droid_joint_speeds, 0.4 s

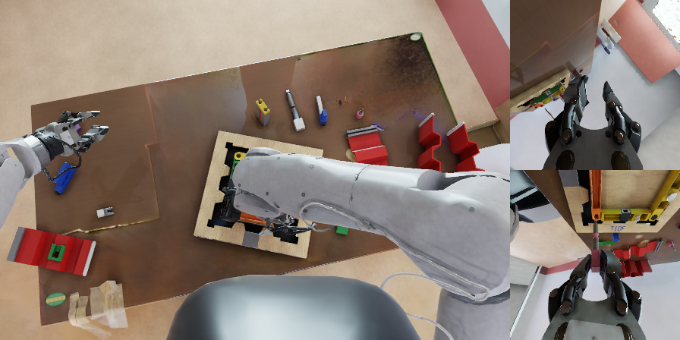R joints 43 -96 -48 -96 34 -8 61, 332 -54 182, -4 -25 -97, 99 -15 0, 15. L joints 37 -22 -25 -68 -99 22 -30, 543 409 173, 69 -53 -50, 70 29 66, 26. Camera 190 16 1005, 28 1 -96, 4 -100 0

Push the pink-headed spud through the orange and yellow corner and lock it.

[-0.02, 0.00, 0.00, 0.01, -0.01, 0.01, 0.00, 1.00, 0.00, 0.00, 0.00, 0.01, 0.00, 0.01, 0.00, 0.78]
